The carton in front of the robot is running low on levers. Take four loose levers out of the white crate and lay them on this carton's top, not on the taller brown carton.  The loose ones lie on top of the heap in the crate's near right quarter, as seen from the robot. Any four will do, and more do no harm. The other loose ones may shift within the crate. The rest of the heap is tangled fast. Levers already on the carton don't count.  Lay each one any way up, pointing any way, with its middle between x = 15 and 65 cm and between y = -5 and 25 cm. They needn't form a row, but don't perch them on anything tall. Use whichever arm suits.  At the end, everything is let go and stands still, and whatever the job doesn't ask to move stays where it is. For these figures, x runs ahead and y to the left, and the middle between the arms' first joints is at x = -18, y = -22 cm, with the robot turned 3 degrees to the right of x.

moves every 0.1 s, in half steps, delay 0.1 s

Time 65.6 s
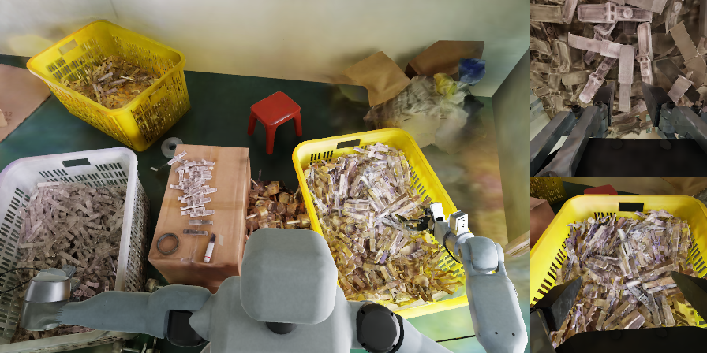C555 R629752392473558577594499534102e640712244 L307842323478597493596521484032e372699296

L496516500
L494516495
L494516495
L495514493
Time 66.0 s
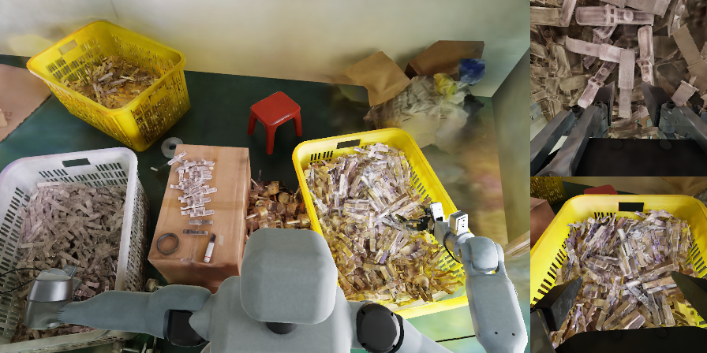C555 R629752392473558577594499534102e640712244 L306845324478597493596521484032e372702297

L494514495
L495516493
L497512494
L495510493
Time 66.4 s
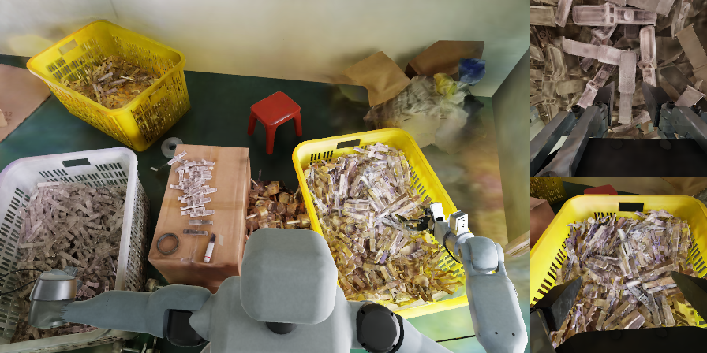C555 R629752392473558577594499534102e640712244 L306847324478597493596521484032e372705298

L495512493
L497512494
L497510494
L495510493
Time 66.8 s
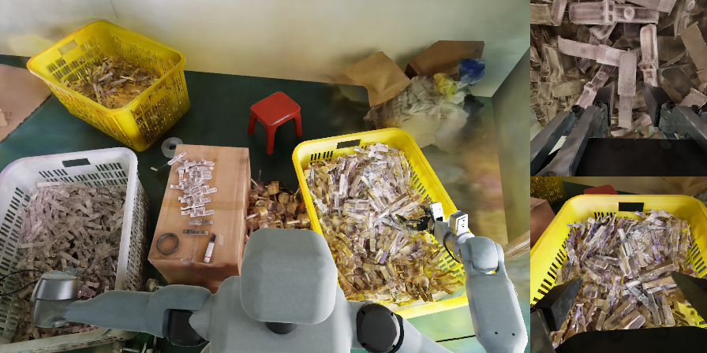C555 R629752392473558577594499534102e640712244 L305849324478597493596521484032e372707299

L495514493
L497514494
L497510494
L495508493
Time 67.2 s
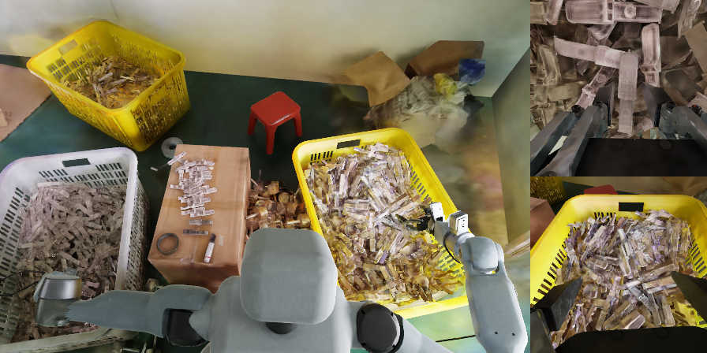C555 R629752392473558577594499534102e640712244 L305852324478597493596521484032e372709300

L497506494
L498504496
L498502496
L498502496
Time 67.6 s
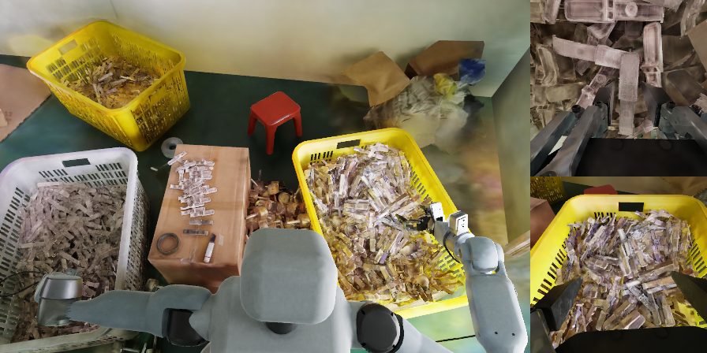C555 R629752392473558577594499534102e640712244 L304852323478597493596521484032e373710300

L498500496
L500500496
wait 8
L500500500500500500468
L500500500500500500468
L500500500500500500478
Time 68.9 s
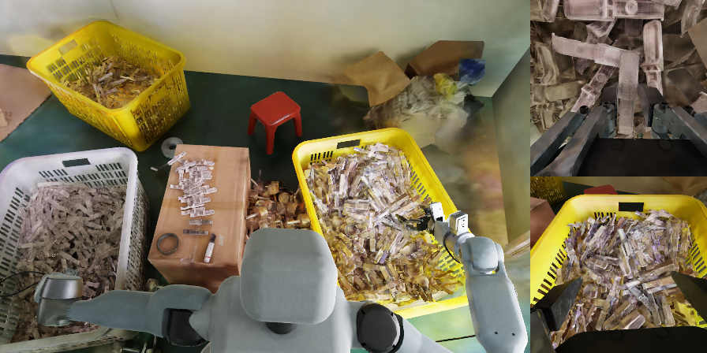C555 R629752392473558577594499534102e640712244 L304852323478597493596521484022e372710300

L500500500500500500478
L500500500500500500478
L500486500
L502472500
L506432505
L515400511
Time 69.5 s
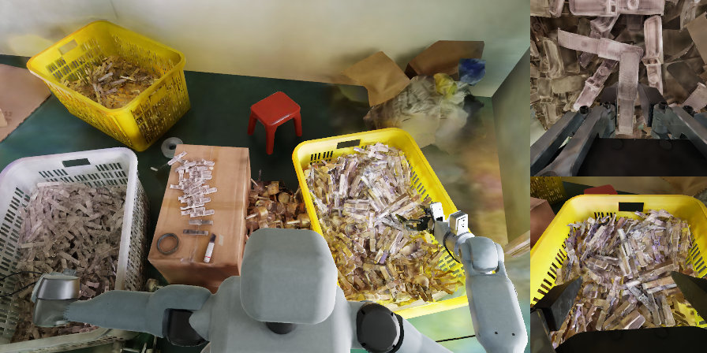C555 R629752392473558577594499534102e640712244 L304848322478597492596521484022e372705298

L517384516
L523388516
L521438516
L513482513
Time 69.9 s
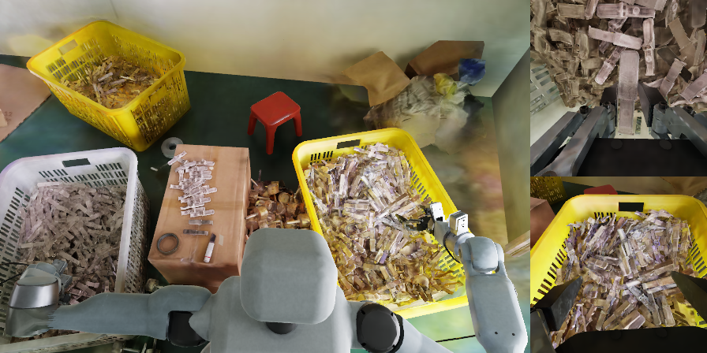C555 R629752392473558577594499534102e640712244 L305826323477597492596522484022e372688291

L511504507
L504502504
L500500504
L500500504
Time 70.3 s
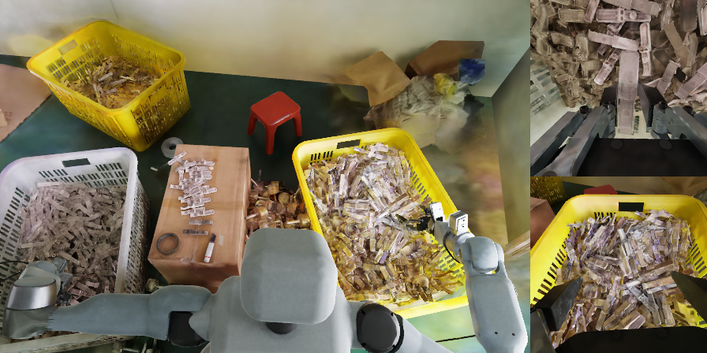C555 R629752392473558577594499534102e640712244 L307825324478597492596521484022e372686290

L500500504
L500500504
L500500504
L500500504
L500498504
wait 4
L506460503
L512422505
